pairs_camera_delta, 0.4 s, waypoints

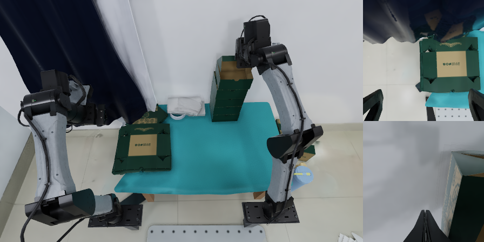R 225 -270 775, -1 -41 91, 6 91 41, 2. L -320 -12 715, 3 11 99, 100 -4 -2, 98. Camera 903, -2 -55 -84

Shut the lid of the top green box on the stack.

R: position x=+0 y=+46 z=+2 rotation rx=-10.4 ry=-0.1 rz=+2.4 grip=+1 | L: position x=+0 y=+0 z=+0 rotation rx=+0.0 ry=+0.0 rz=+0.1
